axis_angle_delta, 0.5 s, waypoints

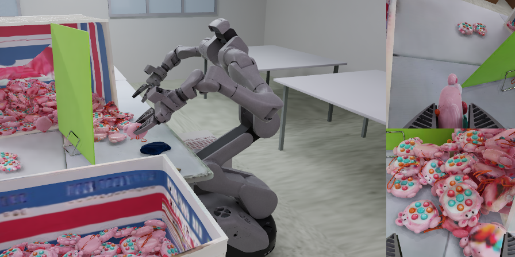R 334 -470 141, 73 18 -66, 22 -97 -2, 119. L 504 291 230, 65 -43 -62, -19 -89 41, 37. Base. Camera 795 1738 760, -33 -88 -34, -94 35 0

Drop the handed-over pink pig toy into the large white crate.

right position: -1.6 -6.0 -1.3; rotation: -0.22 0.52 -0.83 9.0; gripper: 12.0
left position: 2.9 12.3 -2.0; rotation: 0.44 -0.40 0.80 13.8; gripper: 0.0
base: 0.0 0.0 0.0
